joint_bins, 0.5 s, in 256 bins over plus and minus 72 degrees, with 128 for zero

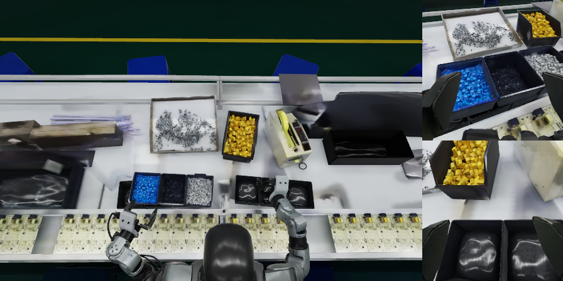R joints -26 -30 -12 -20 60 60 -17, 354 -178 168, 84 18 -51, 7 -97 -24, 82. L joints -6 24 66 -38 -5 58 -81, 218 289 234, 91 -33 -26, -33 -94 4, 82. Camera 17 56 1131, 47 0 -88, 3 -100 1

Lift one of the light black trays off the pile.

120 123 148 135 153 129 85 255 128 128 128 128 128 128 128 255
